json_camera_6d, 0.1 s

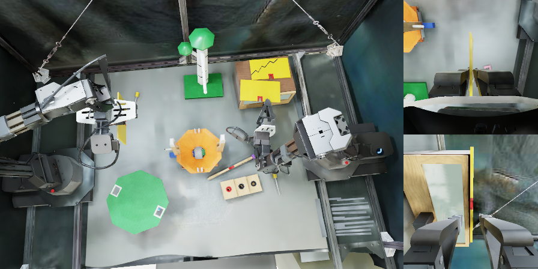R 228 -108 982, 7 -96 28, -2 -28 -96, 23. L -240 -38 813, 0 28 96, -100 7 -2, 4. Camera 1019, -1 -28 -96
{"right": {"position": [0.228, -0.108, 0.982], "rotation": [-0.998, -0.059, 0.035, -0.017, -0.282, -0.959], "gripper": 0.023}, "left": {"position": [-0.240, -0.038, 0.813], "rotation": [0.077, 0.958, -0.276, -0.997, 0.073, -0.025], "gripper": 0.004}}

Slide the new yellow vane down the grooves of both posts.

{"right": {"position": [0.231, -0.117, 0.982], "rotation": [-0.998, -0.058, 0.031, -0.014, -0.280, -0.960], "gripper": 0.024}, "left": {"position": [-0.240, -0.038, 0.813], "rotation": [0.077, 0.958, -0.276, -0.997, 0.072, -0.025], "gripper": 0.000}}
